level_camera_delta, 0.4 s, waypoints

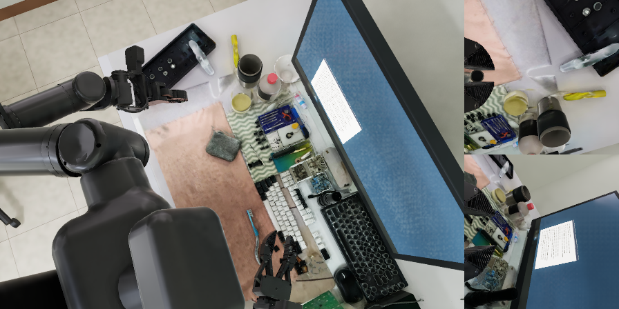R 131 935 -22, 24 26 94, 91 27 -31, 38. L -162 1033 415, 54 81 24, 83 -55 0, 15. Camera 1199, 0 98 21, 100 0 0

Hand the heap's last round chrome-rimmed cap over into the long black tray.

R525520417466527495501 L429546576539484545485
